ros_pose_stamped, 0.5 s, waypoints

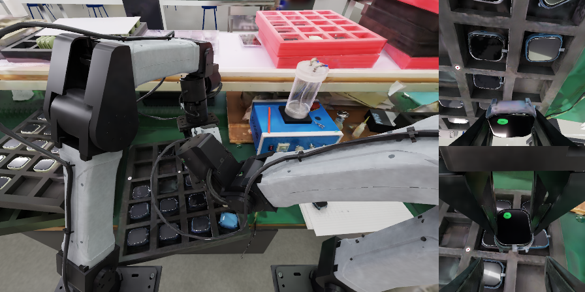R 262 31 120, 80 24 -55, 30 -95 1, 55. L 308 45 119, -26 -7 -96, 31 -95 -1, 37. Camera -62 2 516, 69 -2 -72, -1 -100 1
right_pose: {position: {x: 0.2625, y: 0.0313, z: 0.1201}, orientation: {x: -0.870, y: -0.135, z: -0.469, w: 0.068}}
right_gripper: {position: 0.0554}
left_pose: {position: {x: 0.3082, y: 0.0445, z: 0.1191}, orientation: {x: 0.979, y: 0.155, z: -0.133, w: 0.015}}
left_gripper: {position: 0.0373}

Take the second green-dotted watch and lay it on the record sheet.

right_pose: {position: {x: 0.2814, y: 0.0402, z: 0.1094}, orientation: {x: -0.869, y: -0.142, z: -0.468, w: 0.072}}
right_gripper: {position: 0.0564}
left_pose: {position: {x: 0.3082, y: 0.0445, z: 0.1191}, orientation: {x: 0.979, y: 0.154, z: -0.132, w: 0.016}}
left_gripper: {position: 0.0300}
